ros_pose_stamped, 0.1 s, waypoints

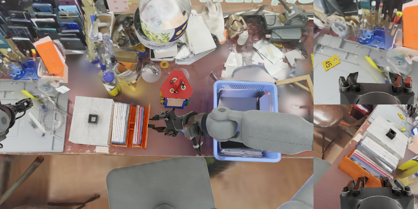R 385 -13 109, 24 66 -71, 87 18 47, 39. L 555 470 114, 50 6 -87, 11 -99 -1, 76. Camera 177 11 1228, 24 -4 -97, -18 -98 0
right_pose: {position: {x: 0.3855, y: -0.0129, z: 0.1094}, orientation: {x: -0.522, y: -0.763, z: -0.369, w: 0.093}}
right_gripper: {position: 0.0385}
left_pose: {position: {x: 0.5555, y: 0.4700, z: 0.1135}, orientation: {x: -0.965, y: -0.051, z: -0.258, w: 0.017}}
left_gripper: {position: 0.0762}

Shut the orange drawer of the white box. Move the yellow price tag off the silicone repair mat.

right_pose: {position: {x: 0.3852, y: -0.0134, z: 0.1098}, orientation: {x: -0.638, y: -0.669, z: -0.349, w: 0.153}}
right_gripper: {position: 0.0399}
left_pose: {position: {x: 0.5754, y: 0.5115, z: 0.0969}, orientation: {x: -0.958, y: -0.129, z: -0.254, w: 0.035}}
